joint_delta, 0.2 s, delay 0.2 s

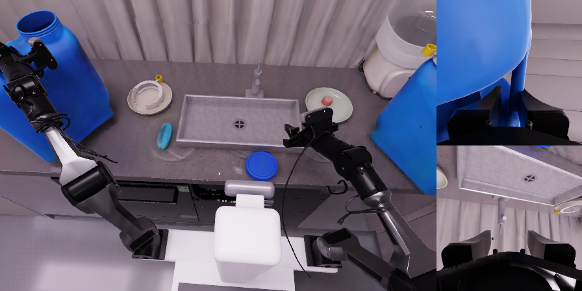R joints 21 58 -55 7 31 -7, 299 -170 243, 80 34 -50, -40 92 0, 53. L joints 41 97 -113 5 29 85, 385 646 414, 73 67 -13, 8 11 99, 18. Camera -155 43 857, 52 3 -85, 4 -100 -1

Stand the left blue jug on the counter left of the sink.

R467494487483512474509 L502465638519402480482
